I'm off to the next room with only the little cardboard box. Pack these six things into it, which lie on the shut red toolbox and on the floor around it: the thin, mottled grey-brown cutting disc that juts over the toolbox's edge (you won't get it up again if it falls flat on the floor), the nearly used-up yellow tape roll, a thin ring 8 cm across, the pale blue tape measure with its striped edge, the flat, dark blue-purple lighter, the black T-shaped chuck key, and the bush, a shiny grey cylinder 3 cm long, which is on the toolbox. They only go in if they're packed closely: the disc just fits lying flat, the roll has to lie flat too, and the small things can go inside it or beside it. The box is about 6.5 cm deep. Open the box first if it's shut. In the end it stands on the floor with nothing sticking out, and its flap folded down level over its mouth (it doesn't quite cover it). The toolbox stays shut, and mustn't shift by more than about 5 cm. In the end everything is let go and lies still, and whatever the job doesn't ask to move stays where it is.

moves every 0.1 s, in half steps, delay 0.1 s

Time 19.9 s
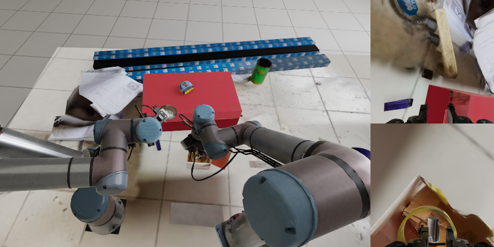C555 R521727367500600500443499582024 L463692378481582555474442578028

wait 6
R500472500
R500444500
R499398510500504500500
R498362518500508500500
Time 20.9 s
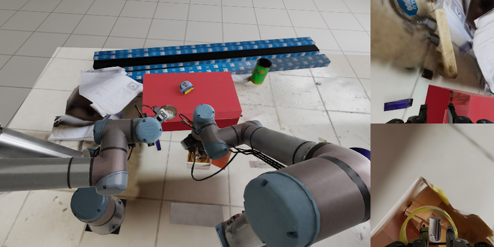C555 R521723367500600500443500582024 L463692378481582555474442577028

R492348557500528500518
R487344595500548500518
R483354633500568500518
R480362659500582500518
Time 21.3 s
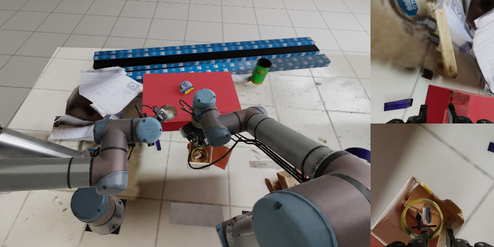C555 R520706374500600500454500589033 L463692378481582555474442577028

R478380679500592500520
R477392691500598500511
R473406700500602500523 L517504506516500504500
R473416706500606500523 L535508512531500510500
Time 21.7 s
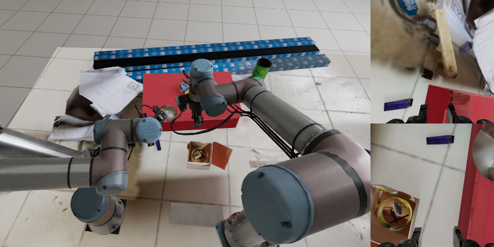C555 R517691396500600500490500600049 L463692378481581555474442577028

R472424710500608500526 L562514521558500519500
R472428712500608502522 L585520528579500527500
R473432708500606502527 L603522532595500533500
R473434702500604502522 L617522533605502536500
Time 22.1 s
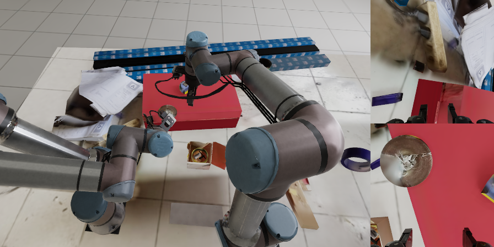C555 R513682421500600500535500594071 L470694381474564572479423560028

R479446669500586500515 L621522532609504536500
R483456635500570500512 L626520528607506536500
R490472589500546500500 L608518522589506530500
R496484554500528500500 L589518518572506524500
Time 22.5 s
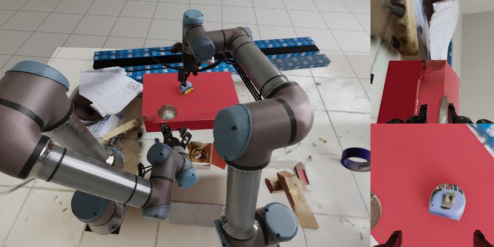C555 R510676440499600500564500576087 L483696385466522592493402520028

R499492530500514500500 L561514511547506515500
R500496514500508500500 L538510506529504509500
R501498508 L520506504515502506500
R502498504 L510504503508502503500
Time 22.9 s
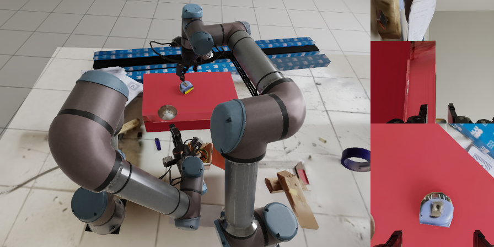C555 R510675444499600500569500572087 L491697386467502595499400501028

L504502500
hold
hold
hold
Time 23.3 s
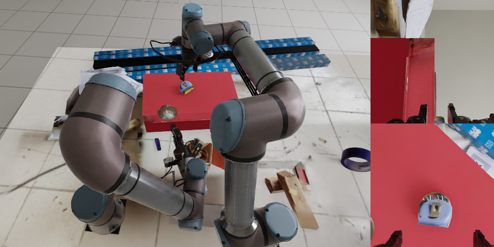C555 R510675444499600500570500572087 L491697387468500595500400500028

hold
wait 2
L494500517
L488500537
L480500556
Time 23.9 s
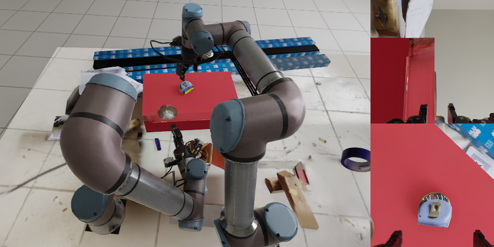C555 R510675444499600500570500572087 L491697387468500595500400500028

L474500572
L474500572
L474500570
L480500556
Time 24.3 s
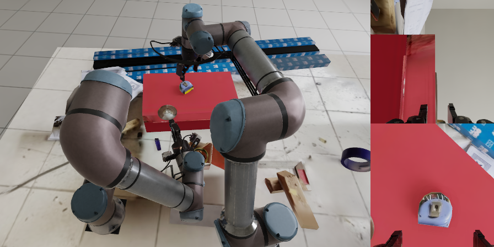C555 R510675444499600500570500572087 L488698395468500595500400500028

L483498542
L489498527
L492498517
L497500510
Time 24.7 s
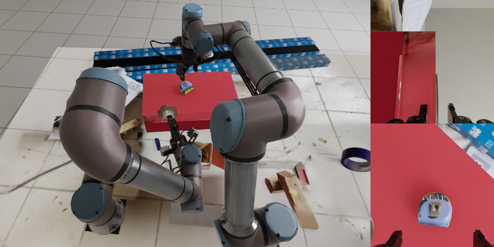C555 R510675444499600500570500572087 L486697400468500595500400500028

L497500506
hold
hold
hold
L500498500500500500472
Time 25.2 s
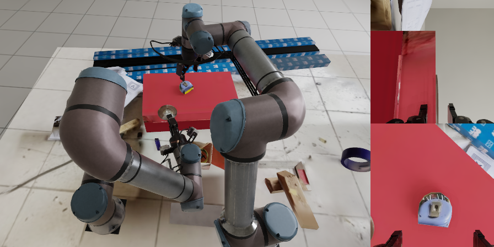C555 R510675444499600500570500572087 L486697401468500595500400500028

L500498500500500500472
L500498500500500500472
L500496500
L500496500500500500486
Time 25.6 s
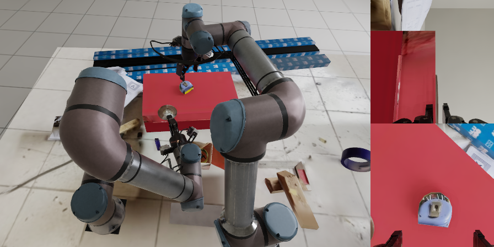C555 R510675444499600500570500572087 L486697401468500595500400500003

hold
hold
L500498500
L502476496
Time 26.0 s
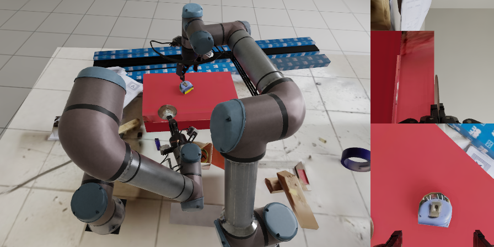C555 R510675444499600500570500572087 L486697401468500595500400500003

L505454491498500500497
L515444477482506496497
L524440464467514492497
L533448453451520488497
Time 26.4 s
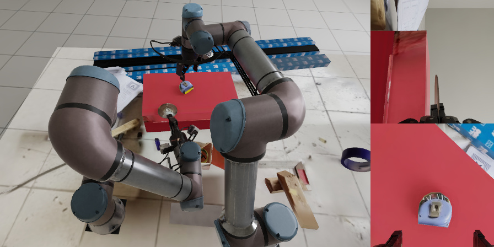C555 R510675444499600500570500572087 L487692399469503595499400503003

L540456446441526487497
L547464443435536489497
L551470439431542490497
L557478440430554496497
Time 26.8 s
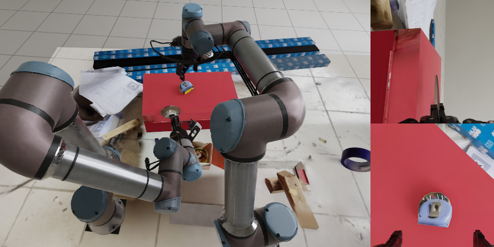C555 R510675444499600500570500572087 L492687393479527594496404527003

L561484438430564500497
L565492439433576507497
L569498439434588511497
L571504440438598513497
